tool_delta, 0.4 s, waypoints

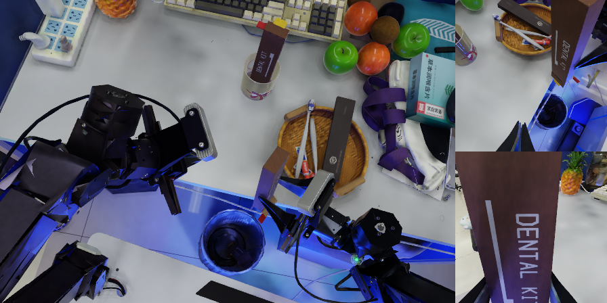R 130 626 135, -82 14 55, 56 9 82, 44. L -4 554 168, 70 68 22, 30 0 -95, 0. Camera 755, 8 95 31, 100 -8 0

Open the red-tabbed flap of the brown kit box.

R461450482519509488485 L500500500500500500500
